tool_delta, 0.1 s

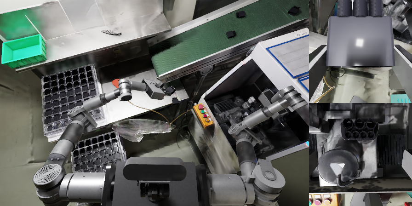R 668 970 412, 23 97 7, 34 -1 -94, 74. L 64 912 522, 79 60 17, 44 -35 -83, 49. Camera 1275, -2 90 44, 100 2 0

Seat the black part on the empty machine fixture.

R500500500500500500501 L509537472490501509458
